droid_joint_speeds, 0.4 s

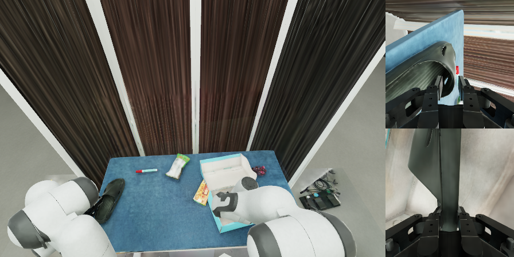R joints -10 -1 20 -162 23 167 -5, 388 -190 83, 10 10 -99, -78 -60 -14, 15. L joints 27 28 31 -139 -99 102 20, 407 540 85, 86 -34 -39, 40 -5 92, 26. Camera -42 -16 1154, 69 3 -73, 3 -100 -2

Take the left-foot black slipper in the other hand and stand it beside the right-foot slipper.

[0.03, -0.14, -0.13, 0.04, 0.04, -0.32, -0.14, 1.00, -0.06, -0.43, 0.07, -0.12, 0.22, 0.17, -0.27, 0.69]
